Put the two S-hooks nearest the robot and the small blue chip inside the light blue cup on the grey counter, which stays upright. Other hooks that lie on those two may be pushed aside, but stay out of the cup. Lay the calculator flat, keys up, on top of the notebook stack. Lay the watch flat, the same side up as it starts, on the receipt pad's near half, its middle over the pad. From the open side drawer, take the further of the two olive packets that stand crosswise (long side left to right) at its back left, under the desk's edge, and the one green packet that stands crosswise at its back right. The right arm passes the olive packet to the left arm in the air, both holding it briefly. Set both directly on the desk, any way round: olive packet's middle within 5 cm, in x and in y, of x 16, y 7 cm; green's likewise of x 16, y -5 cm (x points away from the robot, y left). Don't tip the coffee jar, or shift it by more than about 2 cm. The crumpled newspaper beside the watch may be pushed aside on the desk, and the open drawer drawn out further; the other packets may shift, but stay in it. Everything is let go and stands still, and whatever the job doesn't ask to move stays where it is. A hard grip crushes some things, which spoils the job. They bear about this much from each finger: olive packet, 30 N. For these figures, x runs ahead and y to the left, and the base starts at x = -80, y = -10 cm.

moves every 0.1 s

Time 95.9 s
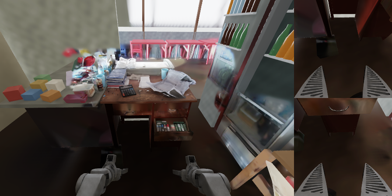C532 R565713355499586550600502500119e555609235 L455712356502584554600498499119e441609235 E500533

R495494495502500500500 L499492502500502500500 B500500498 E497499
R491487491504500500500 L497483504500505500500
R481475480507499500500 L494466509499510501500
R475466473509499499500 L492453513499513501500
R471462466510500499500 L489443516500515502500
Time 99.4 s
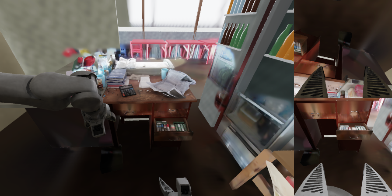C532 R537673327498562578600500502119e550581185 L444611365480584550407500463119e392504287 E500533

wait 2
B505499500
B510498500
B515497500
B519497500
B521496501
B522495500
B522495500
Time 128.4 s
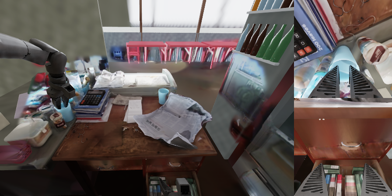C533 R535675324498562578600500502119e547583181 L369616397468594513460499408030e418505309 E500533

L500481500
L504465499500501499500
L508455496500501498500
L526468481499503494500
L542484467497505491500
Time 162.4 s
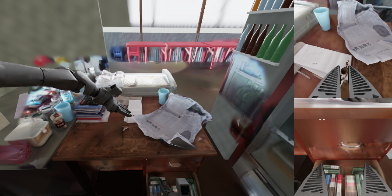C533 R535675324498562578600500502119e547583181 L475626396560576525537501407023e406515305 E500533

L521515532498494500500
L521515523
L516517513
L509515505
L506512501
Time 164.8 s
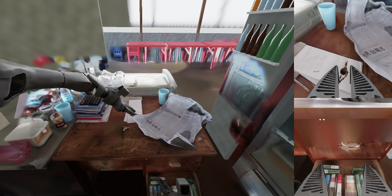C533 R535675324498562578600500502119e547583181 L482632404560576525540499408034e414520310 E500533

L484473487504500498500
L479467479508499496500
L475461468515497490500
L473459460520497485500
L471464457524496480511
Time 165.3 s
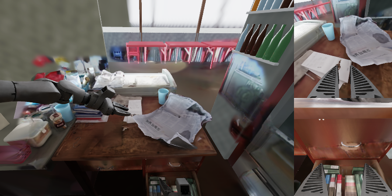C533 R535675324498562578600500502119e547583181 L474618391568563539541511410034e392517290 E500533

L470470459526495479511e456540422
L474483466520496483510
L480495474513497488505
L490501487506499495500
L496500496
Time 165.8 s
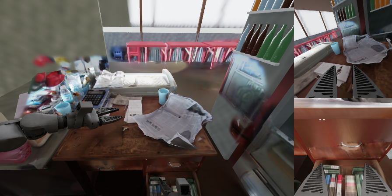C533 R535675324498562578600500502119e547583181 L464609378577529557550527418048e380529269 E500533

hold
hold
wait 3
B497500501
B493502501
B488503501
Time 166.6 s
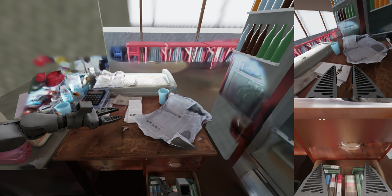C533 R535675324498562578600500502119e547583181 L464609378577529557550528418048e380529269 E500533

B484505500
B481506500
B480508500
B479508501
B479509501
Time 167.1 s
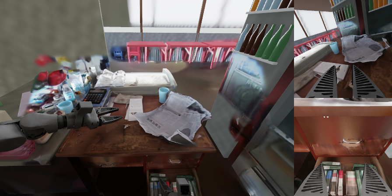C533 R532673324499562578600500502119e544581181 L461607377577529557550528418048e377527269 E500533

B479509501
B479509501
B479509500
B479509501
B479509501
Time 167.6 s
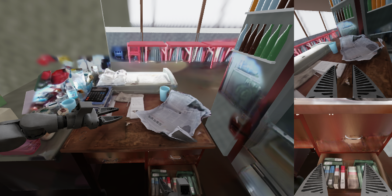C532 R535672324499562578600500502119e547580181 L464606378577529557550528418048e380526269 E500533

B479509501
B479509501
B479509501
B479508501
B479508501
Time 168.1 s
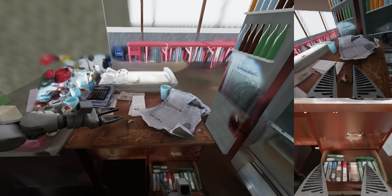C533 R537674323499562578600500501119e548582181 L466608378577529556550528418048e381528269 E500533

B479508501
B479509501
B479509501
B479509501
B479509501
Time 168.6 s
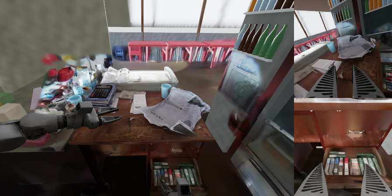C533 R535677320498562578600500503119e548586177 L464612373576529557551528418048e381532264 E500533

B479509501
B479509501
B479509501
B479509501
B479509501
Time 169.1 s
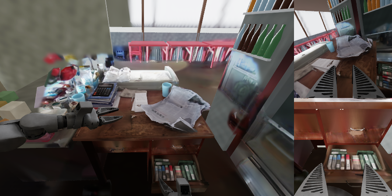C533 R536677326499562578600500501119e547585183 L466611380577529556549528418048e381531273 E500533

B479509501
B479509501
B479509501
B479508501
B479508502
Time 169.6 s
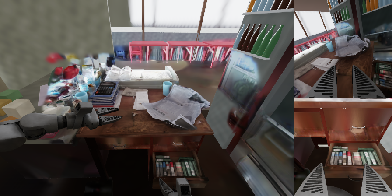C532 R537672328497562578600500503119e551580185 L465607380576529558551528419048e383527271 E500533

B479508502
B479509501
B479509501
B479509501
B479509501
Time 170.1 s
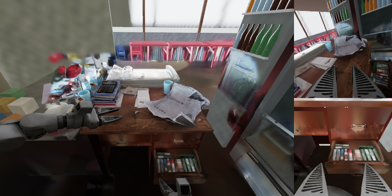C533 R534673323498562578600500503119e547581181 L462608376576529558551528418048e379528267 E500533

B484507501
B488506501
B493504501
B496503500
hold
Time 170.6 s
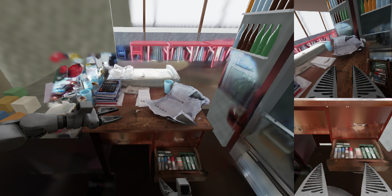C533 R533674324499562578600500501119e545583181 L463609378577529556550528418048e378529270 E500533

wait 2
R499501503e503503502
R495503510501500502500e506510507
R489505520501501505500e511520516
R485506531501501505500e516529525
R483508539500501505500e520536535
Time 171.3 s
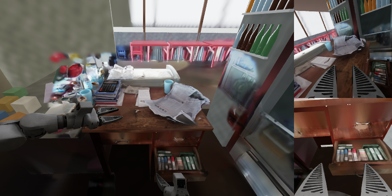C533 R529677331497562578600507499119e549591188 L463609378577529556550528418048e378529270 E500533

R485511544499501504500e523538544
R489512548498500502500e526538552
R495511550497499500500e527535558
R504510551497500498500e528530562
R512508550497500496500e528523563
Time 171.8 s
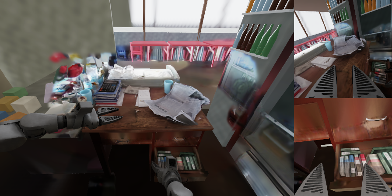C533 R525684350495567574599511497119e560606211 L463609378577529556550528418048e378529270 E500533

R519505547496500494500e526517561
R524501543496501494500e523511556
R524498537497501494500e520505548
R522496529498501495500e515502536
R515496519499500496500e509500523
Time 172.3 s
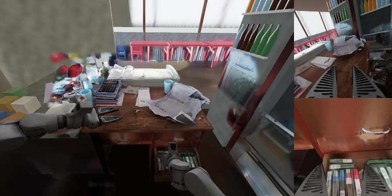C533 R534686367502572569600502495119e570611235 L463609378577529556550528418048e378529270 E500533

R506498509e504500510
hold
hold
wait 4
R500508505
R499516511
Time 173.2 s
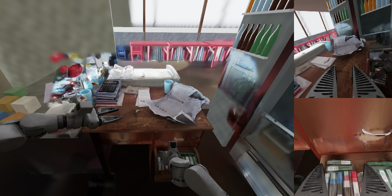C533 R536689370503573568600500495119e571611239 L463609378577529556550528418048e378529270 E500533

R499518518
R499517521
R500514519e487501514
R500511517e488500512
R500509515
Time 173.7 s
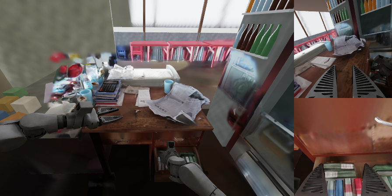C533 R536697377504573568600500495119e567612245 L463609378577529556550528418048e378529270 E500533

R500508515
R499503510
R499499505
R499498503501501501495
R499498502501501501495
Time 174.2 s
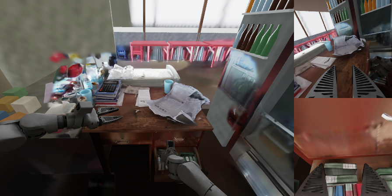C533 R536700380504573569600500495117e565611248 L463609378577529556550528418048e378529270 E500533

R499498502501500500495
R501499501500500500495
R500500501500500500495
R500500500500500500495
R500500500500500500495
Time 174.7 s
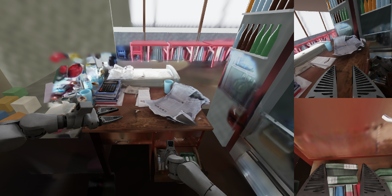C533 R536699381504572569600500495106e565611248 L463609378577529556550528418048e378529270 E500533

R500500500500500500495
R500500500500500500495
R500500500500500500495
R500500500500500500495
R500500500500500500495
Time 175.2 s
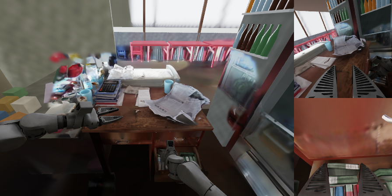C533 R536699381504572569600500495096e565611248 L463609378577529556550528418048e378529270 E500533

R500500500500500500495
R500500500500500500495
R500500500500500500495
R500500500500500500495
R500500500500500500495
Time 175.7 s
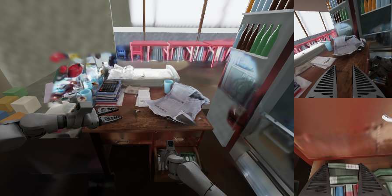C533 R536699381504572569600500495092e565611248 L463609378577529556550528418048e378529270 E500533

R500500500500500500495
R500500500500500500508
hold
hold
hold
R500495498506500500500
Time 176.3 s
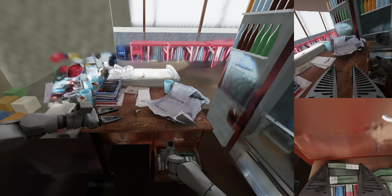C533 R536698381504571570600500494092e565611247 L463609378577529556550528418048e378529270 E500533

R500491497511500500500
R499489490515500499500
R500485489518500498500
R499479488515500499500
R500472490511500500500
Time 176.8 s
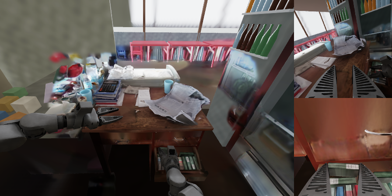C533 R536689379504551586600501495092e568611234 L463609378577529556550528418048e378529270 E500533

R500467485506500500500
R500465480
R499465470501499499500
R499466462501498499500
R495460467502491500500
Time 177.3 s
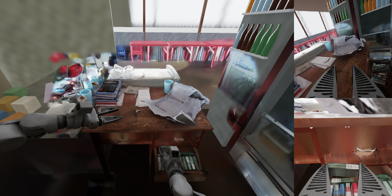C533 R534669367501545589600502498092e578607222 L463609378577529556550528418048e378529270 E500533

R493453476503485500500
R490448484503480500500
R486447487503478499500
R481447491503479499500
R476450493501481499500
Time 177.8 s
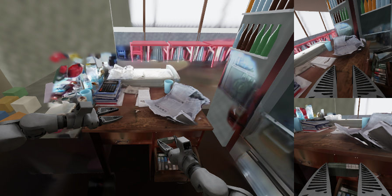C533 R527641362471539587595502530092e601597221 L463609378577529556550528418048e378529270 E500533

R469452497500484499500
R464453500499486498500
R460454506499489498500
R458454511499491498500
R458459524499494499500
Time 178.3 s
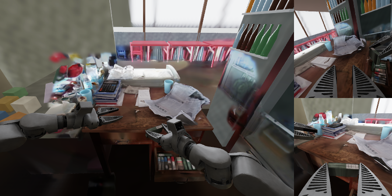C533 R510622363456543579588501548091e604598236 L463609378577529556550528418048e378529270 E500533

R459462535500495499500
R462470547500498499500
R466476553499499499500
R468480553
R471483551499500499500
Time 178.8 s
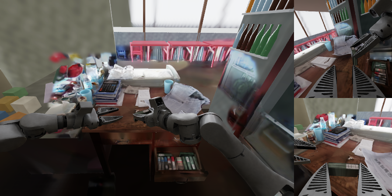C533 R493611383454546576586501552091e583604268 L463609378577529556550528418048e378529270 E500533

R478488537
R484489525
R492495511
R497498504
hold
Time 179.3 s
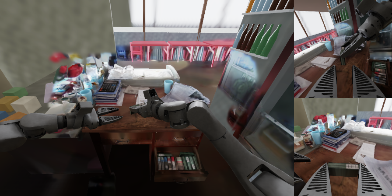C533 R486608394454547575586501551091e575601279 L463609378577529556550528418048e379529271 E500533

R499502499
R499502499
R500502499
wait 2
L506502505498500499500
L512504510497501498500
L523509517494502497500
L531512522492503496500
L532513520493503498500
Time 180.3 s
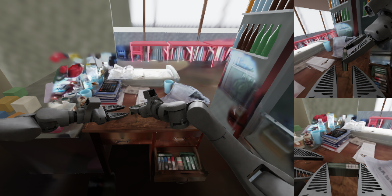C533 R486608394454547575586501552091e575601279 L471611386580529553549519415048e383529282 E500533

L529515515495502499500
L525513512
L523513511
L519510510e514503519
L516508508
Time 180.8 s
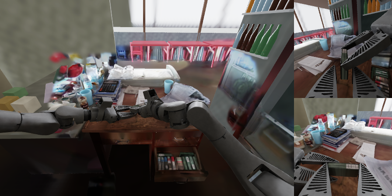C533 R486608394454547575586501552091e575601279 L482616392580531551548515414048e390531293 E500533

L510503505
L504500502
L501500501500500500495
L500500501500500500495
L500500501500500500495
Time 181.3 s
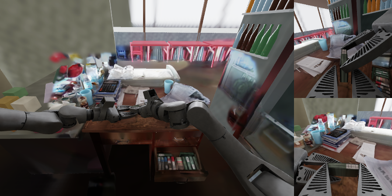C533 R486608394454547575586501552091e575601279 L483617393581531550548516414043e392531295 E500533

L500500501500500500495
L501500500500500500495
L500500500500500500495
L500500500500500500495
L500500500500500500495
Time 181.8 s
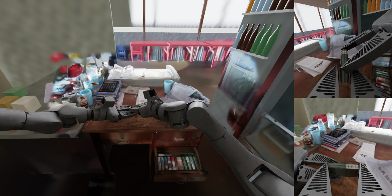C533 R486608394454547575586501552091e575601279 L483616393581531550548516414034e392531295 E500533

L500500500500500500495
L500500500500500500495
L500500500500500500495
L500500500500500500495
L500500500500500500495
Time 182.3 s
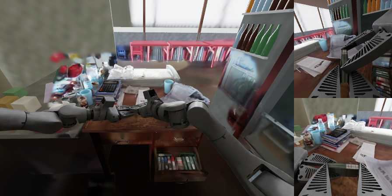C533 R486608394454547575586501552091e575601279 L483616393581531550548516414024e392531295 E500533

L500500500500500500495
L500500500500500500495
L500500500500500500495
L500500500500500500495
L500500500500500500495
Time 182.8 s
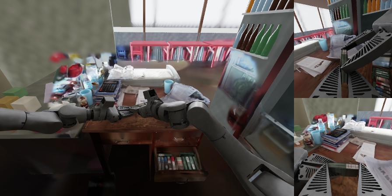C533 R486608394454547575586501552091e575601279 L483616393581531550548516414017e392531295 E500533

L500500500500500500495
L500500500500500500495
L500500500500500500508
hold
hold
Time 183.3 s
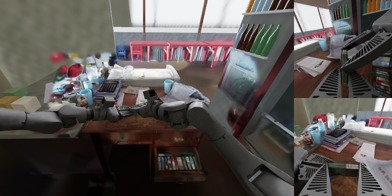C533 R486608394454547575586501552091e575601279 L483616393581531550548516414017e392531295 E500533

hold
R500500500500500500519
R500500500500500500519
R500500500500500500512
hold
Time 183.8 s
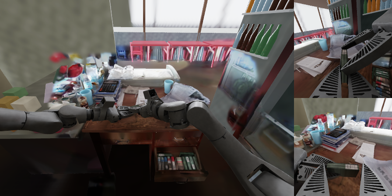C533 R487608394455547576586500551108e575601279 L483617393581531550548516414017e392531295 E500533

R498500499
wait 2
R503496492500500500505
R507491485500500500505
R522490474500501500510
R533490467500502500508e526503479
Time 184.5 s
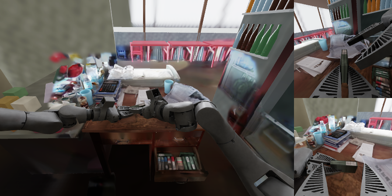C533 R491603386454547575586501552116e579602274 L483617393581531550548516414017e392531295 E500533

R548514468499505499505e540503462 L493503502499498499500
R561533475499508498500 L485506503498497498500
R565544475498510498500 L474512505497495498500
R564546474498510498500 L468515507497494498500
R562546473498509499500 L466516507496494497500
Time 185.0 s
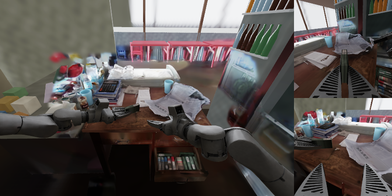C533 R519617374465548580592501540118e598601248 L473620396578530555555511417017e391534294 E500533

R562547472498509499500 L466516506496494497500
R561551474497509499500 L465517506496493498500
R558554476496510499500 L465517506496493497500
R555560482495511498500 L467516506496494497500
R551562487495512498500 L469518505496495498500
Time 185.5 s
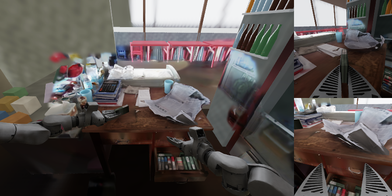C533 R547642365480553583597501523118e607594223 L456627399573530562564502423017e390539293 E500533

R548563495495513499500 L479517503497496499500e500514498
R544564498495514499500 L488518501e502515499
R539562504494513499500 L493523496
R535559509493513499500 L497519496
R526554515491511499500 L500512498
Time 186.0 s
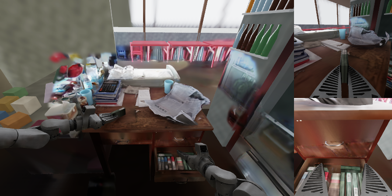C533 R565673363496562578600501504118e599599221 L452633401571531563566500425017e391544293 E500533

R517550518489510499500 L501511498
R510534517491507500500 L501508498
R505521514494504500500 L501504499
R504509509498502500500
R502501505
